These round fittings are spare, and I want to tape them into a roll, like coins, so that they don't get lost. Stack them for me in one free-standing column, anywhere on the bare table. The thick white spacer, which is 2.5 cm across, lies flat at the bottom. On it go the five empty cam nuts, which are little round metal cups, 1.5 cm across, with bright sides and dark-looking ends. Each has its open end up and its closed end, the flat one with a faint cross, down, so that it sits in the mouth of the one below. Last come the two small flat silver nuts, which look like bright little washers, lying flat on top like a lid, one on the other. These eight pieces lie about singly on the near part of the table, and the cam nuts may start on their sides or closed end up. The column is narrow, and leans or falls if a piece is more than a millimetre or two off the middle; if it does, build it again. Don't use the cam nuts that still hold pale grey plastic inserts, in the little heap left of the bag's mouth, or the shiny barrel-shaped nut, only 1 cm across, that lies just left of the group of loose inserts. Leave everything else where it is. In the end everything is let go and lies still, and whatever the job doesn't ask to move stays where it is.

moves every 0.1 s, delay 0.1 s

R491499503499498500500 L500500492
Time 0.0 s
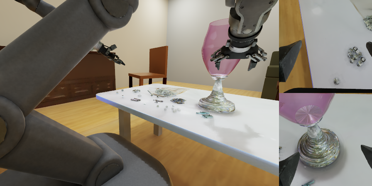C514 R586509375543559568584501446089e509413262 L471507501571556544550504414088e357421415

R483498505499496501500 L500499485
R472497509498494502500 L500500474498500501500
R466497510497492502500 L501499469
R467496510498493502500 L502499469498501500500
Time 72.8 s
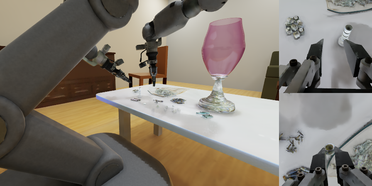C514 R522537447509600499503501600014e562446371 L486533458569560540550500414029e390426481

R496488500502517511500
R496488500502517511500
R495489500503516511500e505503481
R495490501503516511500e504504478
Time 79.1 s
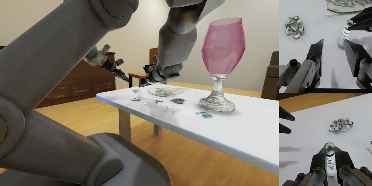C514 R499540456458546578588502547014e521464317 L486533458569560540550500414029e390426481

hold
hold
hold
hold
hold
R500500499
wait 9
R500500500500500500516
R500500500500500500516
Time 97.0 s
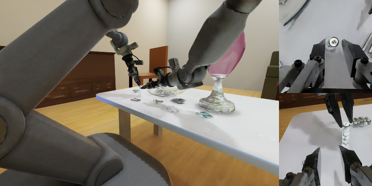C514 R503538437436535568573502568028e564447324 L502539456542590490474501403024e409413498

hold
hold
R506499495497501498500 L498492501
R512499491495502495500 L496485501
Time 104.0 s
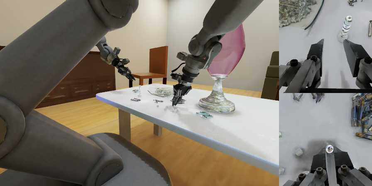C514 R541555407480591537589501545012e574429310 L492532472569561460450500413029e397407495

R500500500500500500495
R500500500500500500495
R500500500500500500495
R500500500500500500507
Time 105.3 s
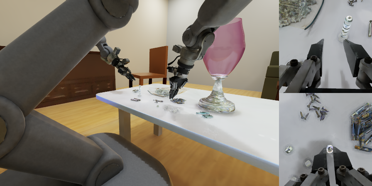C514 R537546413482591536591501541011e575428311 L492532472569561460450500413029e397407495

R468475531501504501500e500511520
R471479529502503501500e509503529
R478484522501502500500
R477487523500502500500
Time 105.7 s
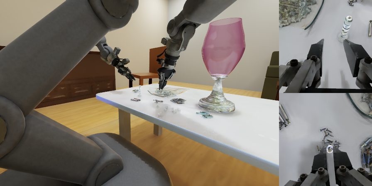C514 R526537424484591538594502535011e576432320 L492532472569561460450500413029e397407495

R474489525500503500500e512498546
R476490525501501499500
R476494525501501499500
R474499525500503500500e495511537
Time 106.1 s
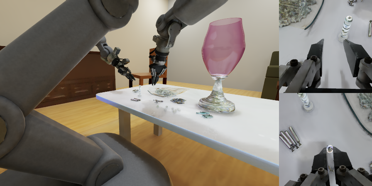C514 R517533434486591539595501530011e579433335 L492532472569561460450500413029e397407495

R475500524500503500500
R479501522501503500500
R481503518e494505529
R483503514500502500500e498499530
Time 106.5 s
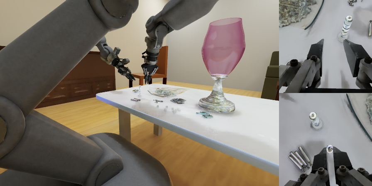C514 R508534443488591540597502525011e575438346 L492532472569561460450500413029e397407495

R490501513500502499500
R491502510
R494501506e502493519
R495501505e505488522
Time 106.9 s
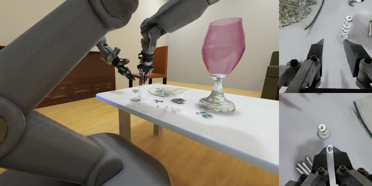C514 R503534448489591540597502522011e574438355 L492532472569561460450500413029e397407495

R497500507501500499500
R496501506
R494501505e501491521
R494501505499501500500e503487526
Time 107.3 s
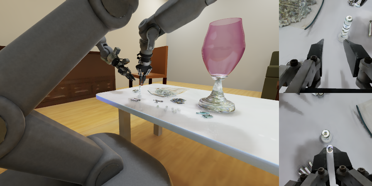C514 R501535450489591540598502522011e575436361 L492532472569561460450500413029e397407495

R498500506
R499500503
Re502495506
Re502495505
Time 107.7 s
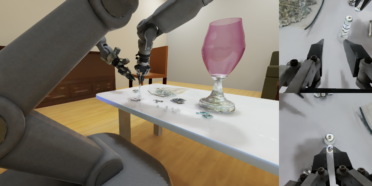C514 R500535451490591540598502521011e575433367 L492532472569561460450500413029e397407495

hold
hold
hold
R500500505
R499501509
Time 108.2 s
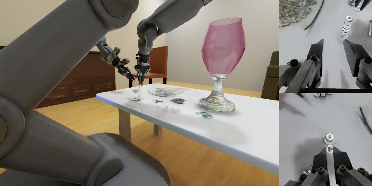C514 R500535451490591540598501521011e575432369 L492532472569561460450500413029e397407495

R499500508e501489517
R499500507e502486519
R501500508
R501501508
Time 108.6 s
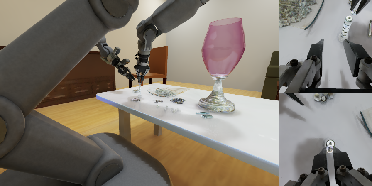C514 R500535455490591540598502521011e575430373 L492532472569561460450500413029e397407495

R500500505
R500501502e501490512
Re501489512
R501502501
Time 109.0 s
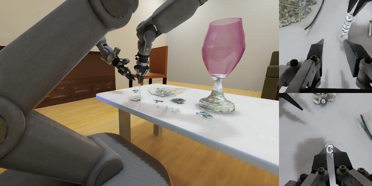C514 R499535456490591540598502521011e575428376 L492532472569561460450500413029e397407495

R501503500
R500503500
R500503500
R499502500e500496505
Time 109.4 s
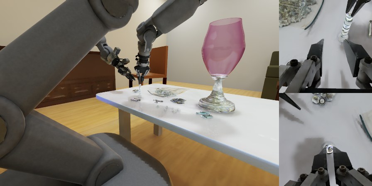C514 R500536456490591540598501521011e575427378 L492532472569561460450500413029e397407495

Re500496505
hold
hold
hold
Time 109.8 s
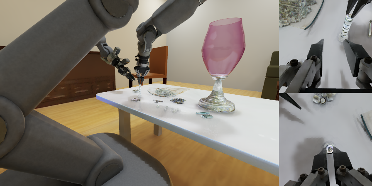C514 R500537456490591540598501521011e575426379 L492532472569561460450500413029e397407495

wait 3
R500500500500500500514
R500500500500500500514
R500500500500500500511
hold
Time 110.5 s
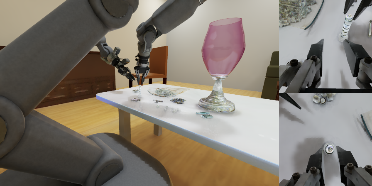C514 R500537456490591540598501521022e575426379 L492532472569561460450500413029e397407495

hold
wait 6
R501494498
R501488496
R506482486
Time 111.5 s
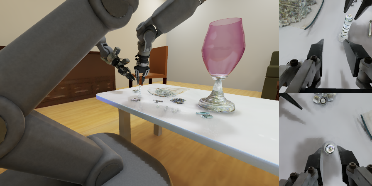C514 R500535456490591540598502521024e576425378 L492532472569561460450500413029e397407495

R510479478
R511484476
R508490479e512484492
R507494484e509485497
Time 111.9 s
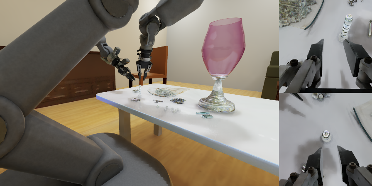C514 R503529448490591540598502521024e581421373 L492532472569561460450500413029e397407495

R506495488
R506496489
R503497492
R503497494
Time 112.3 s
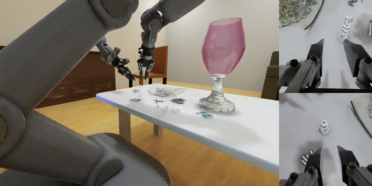C514 R504527444490591540598502521024e583417371 L492532472569561460450500413029e397407495

R503497494e504492500
R504497493e504491500
R505497493
R503498495
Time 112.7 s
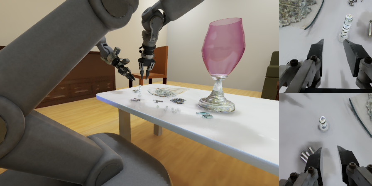C514 R505526441490591540598502521024e585415371 L492532472569561460450500413029e397407495

R502499497
hold
hold
hold
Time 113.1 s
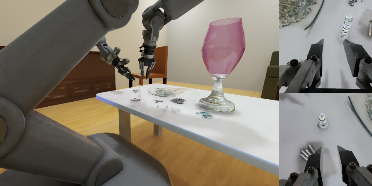C514 R506526440490591540598502521024e585414370 L492532472569561460450500413029e397407495

hold
hold
hold
hold
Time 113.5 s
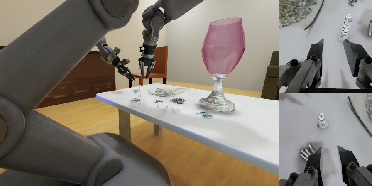C514 R506526440490591540598502521024e585414370 L492532472569561460450500413029e397407495

hold
hold
hold
hold
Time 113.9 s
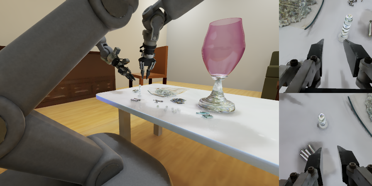C514 R506525440490591540598502521024e585414370 L492532472569561460450500413029e397407495

hold
hold
hold
hold
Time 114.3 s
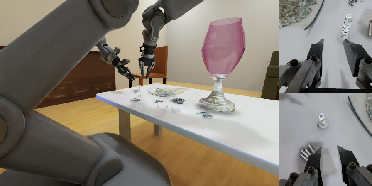C514 R506525440490591540598502521024e585414370 L492532472569561460450500413029e397407495

done
